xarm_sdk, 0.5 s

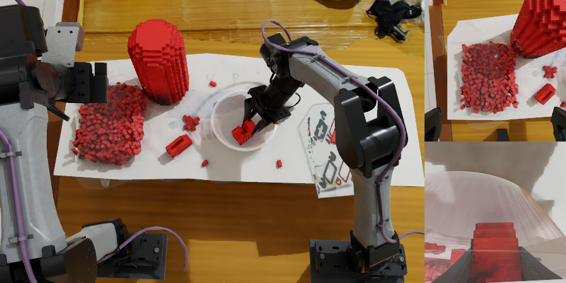R 309 -27 45, -37 44 -82, -79 -62 2, 32. L 282 315 305, 47 -2 -88, -1 -100 2, 90. Camera -47 50 933, 33 2 -94, 4 -100 -1
right.set_servo_cartesian([309.2, -27.1, 45.2, 178.5, 34.8, -52.8])
right.set_gripper_position(302)
left.set_servo_cartesian([281.7, 314.8, 304.6, 178.8, -28.3, -0.2])
left.set_gripper_position(850)

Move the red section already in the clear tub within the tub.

right.set_servo_cartesian([305.6, -30.0, 59.3, 181.4, 23.8, -50.8])
right.set_gripper_position(0)
left.set_servo_cartesian([281.7, 314.7, 304.6, 178.8, -28.3, -0.2])
